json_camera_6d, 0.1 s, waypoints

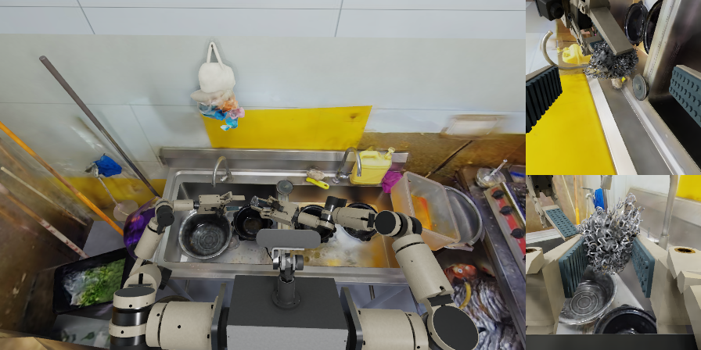R -27 123 1253, -86 -22 46, 45 -74 50, 32. L -89 119 1231, 92 1 40, -32 59 74, 76. Camera 1269, -1 -56 -83
{"right": {"position": [-0.027, 0.123, 1.253], "rotation": [-0.237, -0.637, -0.734, 0.454, -0.740, 0.496], "gripper": 0.032}, "left": {"position": [-0.089, 0.119, 1.231], "rotation": [0.229, 0.807, -0.544, -0.323, 0.590, 0.740], "gripper": 0.076}}

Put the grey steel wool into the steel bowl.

{"right": {"position": [-0.027, 0.123, 1.253], "rotation": [-0.239, -0.635, -0.734, 0.452, -0.742, 0.494], "gripper": 0.000}, "left": {"position": [-0.052, 0.119, 1.248], "rotation": [0.228, 0.808, -0.544, -0.325, 0.589, 0.740], "gripper": 0.076}}
